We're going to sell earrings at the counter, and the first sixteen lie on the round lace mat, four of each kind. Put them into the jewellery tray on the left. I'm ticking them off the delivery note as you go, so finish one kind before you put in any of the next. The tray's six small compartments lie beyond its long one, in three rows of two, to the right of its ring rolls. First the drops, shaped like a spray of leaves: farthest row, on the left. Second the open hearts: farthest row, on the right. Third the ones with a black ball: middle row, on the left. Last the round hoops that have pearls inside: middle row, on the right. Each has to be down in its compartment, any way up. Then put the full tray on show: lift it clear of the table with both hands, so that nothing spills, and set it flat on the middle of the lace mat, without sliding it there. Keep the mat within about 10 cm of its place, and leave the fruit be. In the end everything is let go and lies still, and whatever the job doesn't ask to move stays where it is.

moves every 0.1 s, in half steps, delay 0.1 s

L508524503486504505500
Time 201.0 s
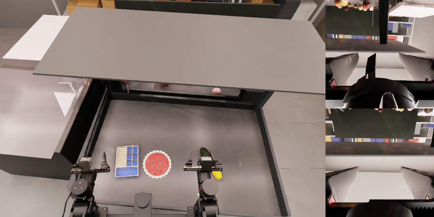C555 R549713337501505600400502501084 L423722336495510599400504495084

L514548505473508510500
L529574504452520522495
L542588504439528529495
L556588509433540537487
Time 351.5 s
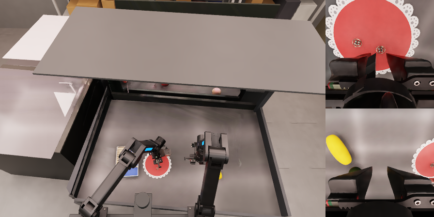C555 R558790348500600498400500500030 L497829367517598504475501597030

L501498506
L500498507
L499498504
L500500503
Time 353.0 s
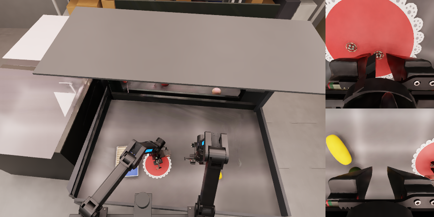C555 R558790348500600498400500500030 L498835369517598505474500596026

L496506495499500502489
L498506493499502502493
L498506493499502502493
L498506493499502502493
L498494493
L498482493
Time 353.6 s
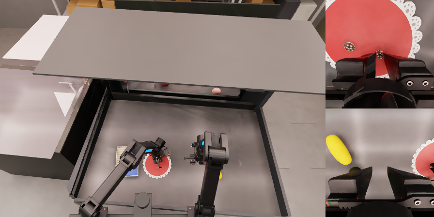C555 R558790348500600498400500500030 L498836369518598506473499596018

L498466493
L502450501
L508456513
L509474514
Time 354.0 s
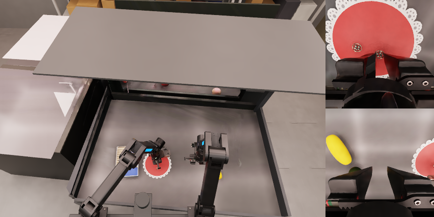C555 R558790348500600498400500500030 L497831367516599504474501597018

L502490507
L502492504
L504492505
L504492505
L504492505
L502492504
L502494504
L502496504
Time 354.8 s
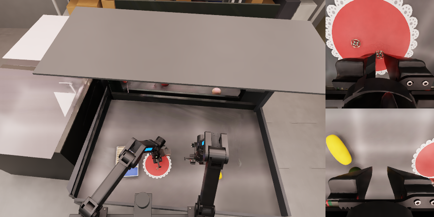C555 R558790348500600498400500500030 L497830368517599504474500597018

hold
hold
L481480506
L463462510
L416468523
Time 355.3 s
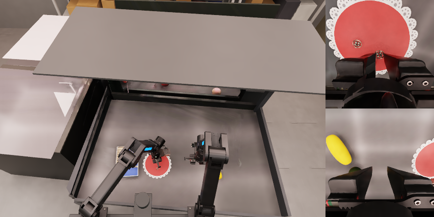C555 R558790348500600498400500500030 L495827368516599504475500597018

L379486530
L354500529
L353502531
L387510526
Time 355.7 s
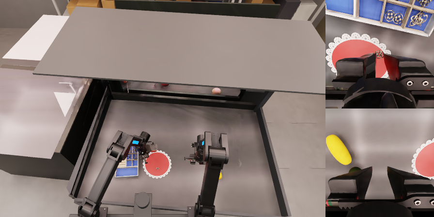C555 R558790348500600498400500500030 L471824373515599504472500596018

L413520517
L459532505498504496490
L488544493
L504530488495502496504
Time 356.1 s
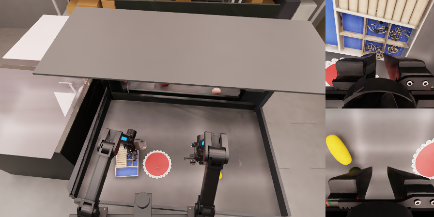C555 R558790348500600498400500500030 L456827378516599506473499596018

L506514489
L504504495500500497490
L504506495
L503506492498500496504
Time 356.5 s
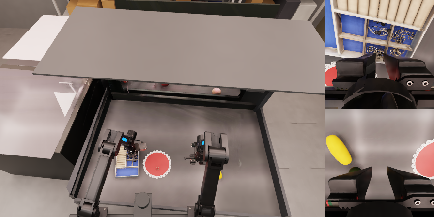C555 R558790348500600498400500500030 L456829377516598505474499596018

L503504492
L502504494498500499490
L499504494
L499504494498500499504
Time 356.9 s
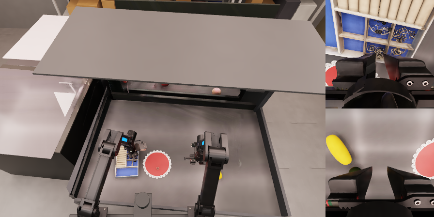C555 R558790348500600498400500500030 L456830377518598505474500596018

L500504497
L501502498500500500490
hold
L499500502500500500504
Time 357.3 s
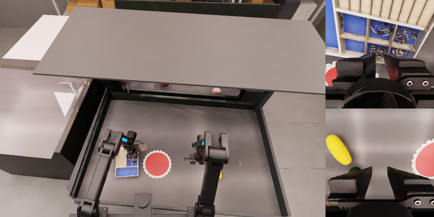C555 R558790348500600498400500500030 L456830376518598504474500597018

hold
L500500500500500500490
L500498500500500500514
L499496502500500500506
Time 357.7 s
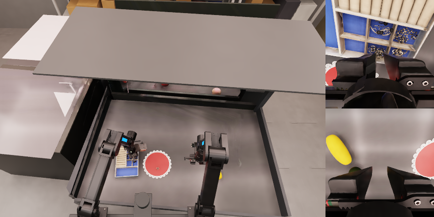C555 R558790348500600498400500500030 L456830376518598505474500597020

L504476498
L511456496
L550458480501504498507
L586474464502508497507
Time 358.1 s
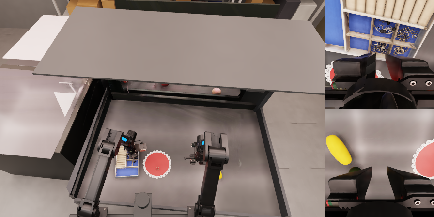C555 R558790348500600498400500500030 L458826374518598504474501597025

L614490443502518494500
L622494439502524491500
L618490448503524490500
L614490453504524488500
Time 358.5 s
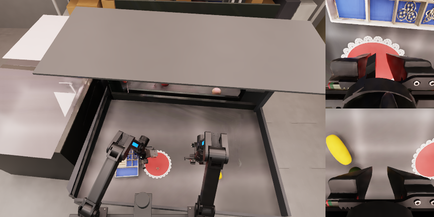C555 R558790348500600498400500500030 L478825363521598501488502599030

L590504462504516491500
L570516469503510492500
L540524483
L523526489
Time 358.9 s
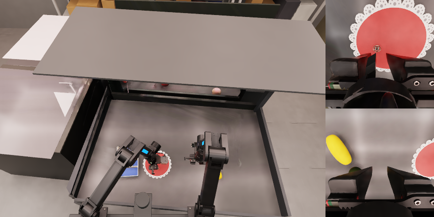C555 R558790348500600498400500500030 L495826355526597500500500600030

L512514501
L506504505
L506498505
L505498504
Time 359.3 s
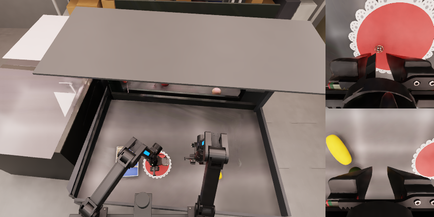C555 R558790348500600498400500500030 L496829355526597500500500600030

hold
hold
L503514500
L503528500
L501532498
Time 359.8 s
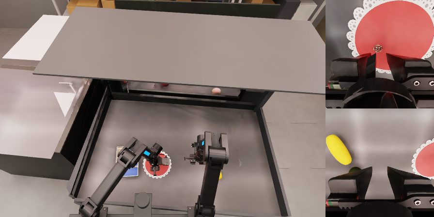C555 R558790348500600498400500500030 L497831355527596500500500600030

L500526500
L502518501
L502516501
L502510501500500500481
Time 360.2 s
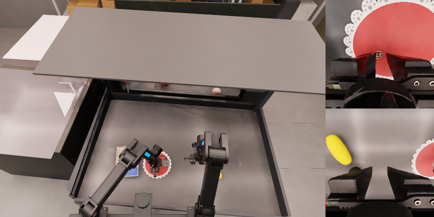C555 R558790348500600498400500500030 L497835355527596500500500600030

L500506500500500500480
L495506494499500502489
L495506494499500502495
L495506494499500502495
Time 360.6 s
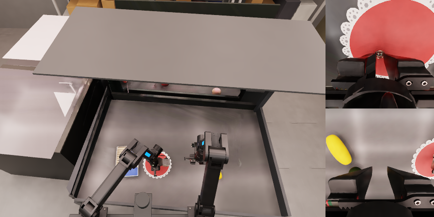C555 R558790348500600498400500500030 L498836356527596501499499600016

L495506494499500502495
L495494494499500502505
L495482494
L496466495
L502450504
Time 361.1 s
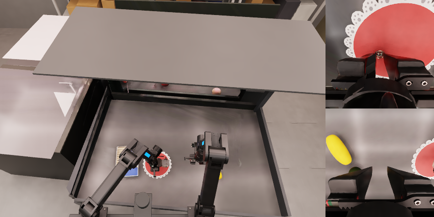C555 R558790348500600498400500500030 L496835353526597499500501600016

L509458514
L508476513
L502490507
L504490508
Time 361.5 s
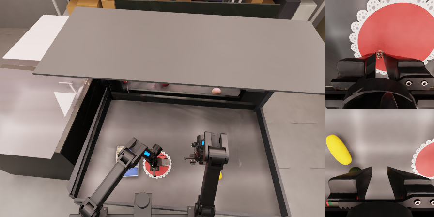C555 R558790348500600498400500500030 L496831354526597499500501600016

L504488511
L504488511
L506490509
L504492508
L501496506
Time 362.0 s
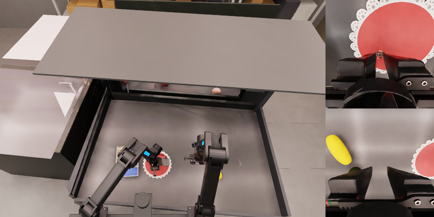C555 R558790348500600498400500500030 L497830354526597500500501600016

L502498504
hold
hold
hold
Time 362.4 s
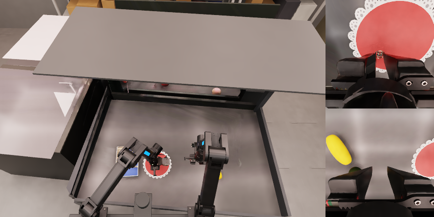C555 R558790348500600498400500500030 L497829355526596500500500600016

hold
L486484505
L474468511
L439470529499500504500
L411482539498502506500
L384496543497502510500
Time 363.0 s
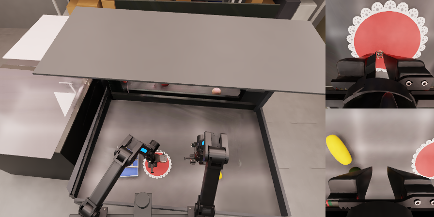C555 R558790348500600498400500500030 L490824359526597501499499600016

L375500545499504512500
L381500544498506509500
L390500545500506507500
L418516534499506504500
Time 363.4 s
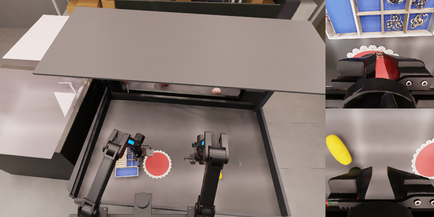C555 R558790348500600498400500500030 L467824369520598501498500600016

L443534517498504503500
L473544493494506501500
L490540487494504501500
L500524490
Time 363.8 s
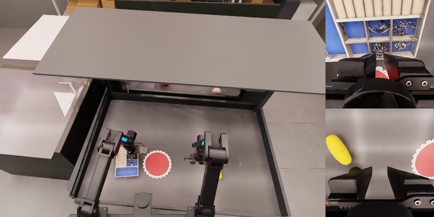C555 R558790348500600498400500500030 L457828374519598501499499600016

L502512491
L500508493
L502508491
L502508491
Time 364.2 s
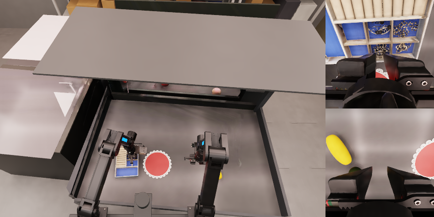C555 R558790348500600498400500500030 L457829374518598501499499600016

L500506493
L501502496
hold
hold
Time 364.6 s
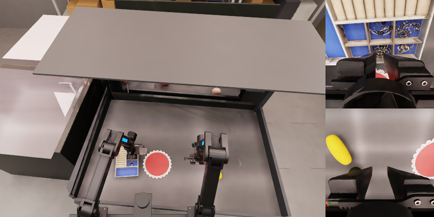C555 R558790348500600498400500500030 L457830373518598500500500600016

hold
L501500498500500500514
L501498498500500500506
R478508503 L495474494
R452516507500500503500 L487452488
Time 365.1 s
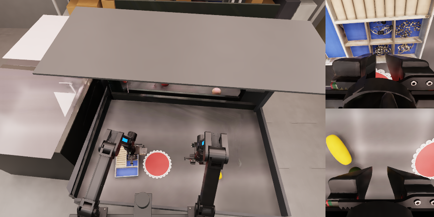C555 R558790348500600498400500500030 L457830372518598499500501600024

R415530514501498506500 L462456477497468498513
R391538519501500508500 L439476465494434495513
R371544524502500511500 L432494457488408493507
R365546525502502511500 L444494468488398493500
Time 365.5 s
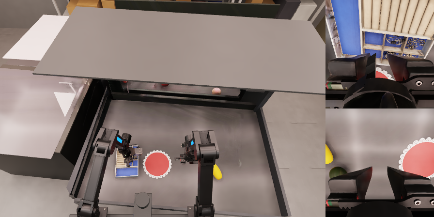C555 R541796350497600498400497496030 L448825364520598499475506597034

R363546523502502514500 L457490481488396493500
R362546522501502516500 L459490482488396493500
R362548522501502516500 L453492476483396493500
R363550521502502514500 L451494476483396493500
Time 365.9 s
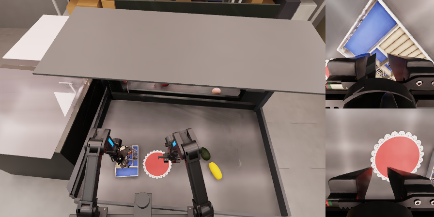C555 R514805355489599499401489494030 L440824356522597501422517560035

R363550521500500513500 L447494474483400493500
R363548521500500513500 L444496468485404494500
R371546517499502512500 L452498477491436496500
R376548513497502510500 L462502487498468499500
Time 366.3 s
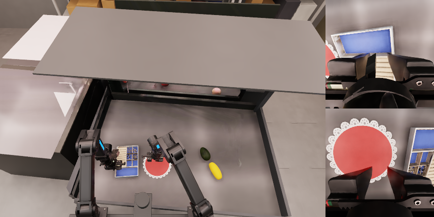C555 R486815361480598501402480492030 L430824348525597503403525503035

R400542511498502506500 L482500501502490501500
R421536506498502503500 L492498504
R449526502 L496498502
R467520501497502500500 L496498502
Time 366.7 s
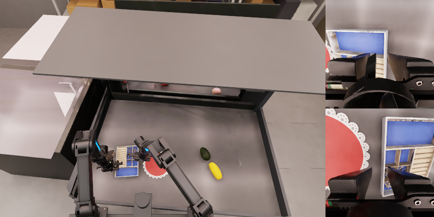C555 R467822363475597501403475492030 L427824347525597505404526494035

R487514498 L496498502
R498510496 L496498502
R502508497 L496498502
R501506498 L496498502
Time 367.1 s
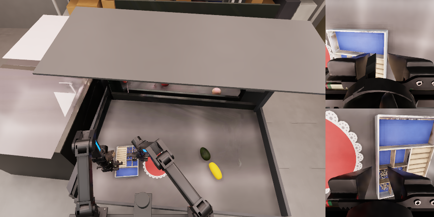C555 R464823364475597501404475493030 L427824347525597505404526494035

R502506497
R502506497
hold
hold
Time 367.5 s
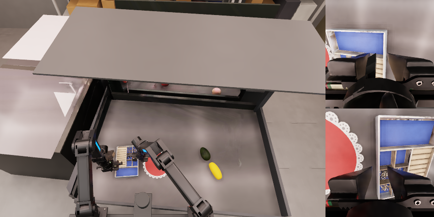C555 R464824363475597500403475493030 L427824347525597505403525494035

hold
hold
R497514500 L500514500
R496528499 L501528498
R497536498 L500540497
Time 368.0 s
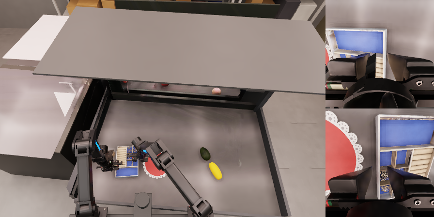C555 R464825363475597500403475493030 L427825348524597506403525494035

R498536499 L499542494
R498526503 L500532497
R498518503 L500524497
R498506503502500501470 L500514497500500500465
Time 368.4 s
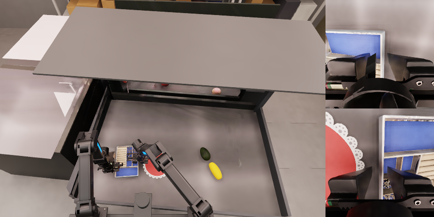C555 R464832363475597500403475493030 L427831348524597506403525494035

R499500502502498501470 L500508497500500500465
R499500502503500500485 L501504496500500500480
R506500502501500498494 L504504495500500497494
R505500504501500498494 L504504495500500497494
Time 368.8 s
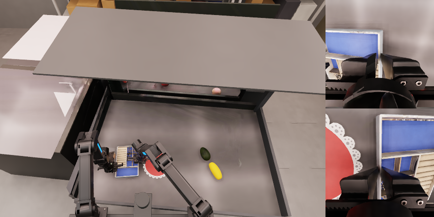C555 R463832363474596500404474493006 L426832348523597506403524494007

R503500502501500498494 L504504495500500497494
R504496501 L504498495
R503490502 L504492495
R503476502 L504480495
R504464505 L501466498
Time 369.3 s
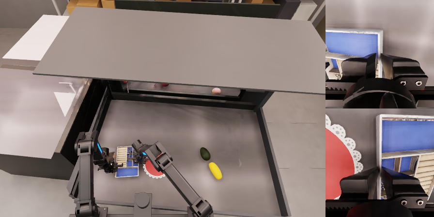C555 R463832362474597499404474493006 L427832347524597506403524494007

R500452513 L501456506
R497448515 L500452510
R498452513 L498454509
R498456513 L500458507
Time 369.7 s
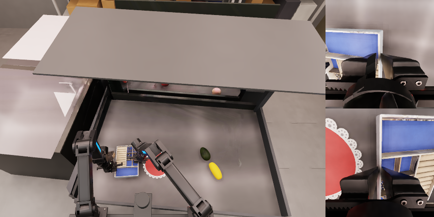C555 R463825361475597499403475493006 L427825347524597505403525493007

R499464514 L501468506
R499472512 L501474506
R499482512 L501484506
R499486512 L501490506
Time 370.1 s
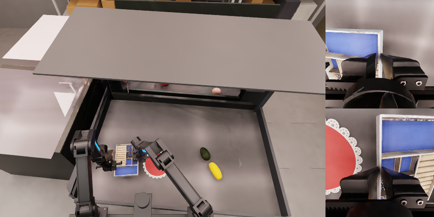C555 R463820361475597499403475493006 L427820347524597505403524493007

R499490512 L499492504
R498490513 L501492506
R498490513 L500492507
R499490514 L501494506
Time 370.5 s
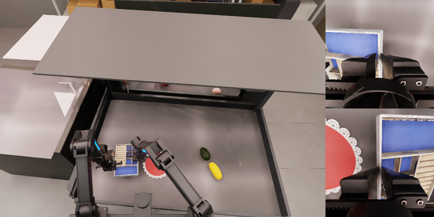C555 R463820361475597499403475493006 L427820347524597505403524493007

R499492512 L501496506
R498494509
R498496506
R499498504
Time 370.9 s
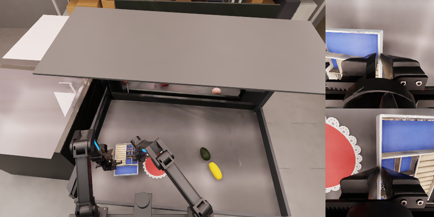C555 R463819362475597499403475493006 L427819347524597506403524493007

R499498504
R499498504
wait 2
R522500501 L522500497
R543500499 L545500496
R573500499 L575500493
R590502497 L590500492
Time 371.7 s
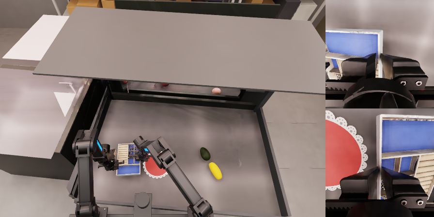C555 R469819362475597500403475493006 L433819347525597506403525494007

R598502495 L599500491
R597502497 L599500491
R596502499 L596500491
R596500499 L598500492
